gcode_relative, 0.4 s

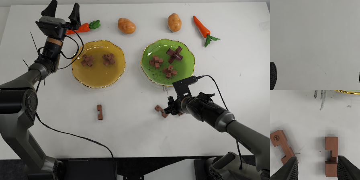R 238 -169 84, 32 10 -94, 33 -94 1, 41. L 557 243 286, 92 -28 29, -32 -94 12, 86. Camera 0 0 850, 37 -1 -93, -2 -100 0

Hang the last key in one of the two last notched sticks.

T1 G91 G1 X-12.4 Y-14.5 Z-21.1 A-0.2 B2.1 C-0.8 S41.5
T2 G91 G1 X0.0 Y0.0 Z0.0 A0.0 B0.0 C0.0 S85.8
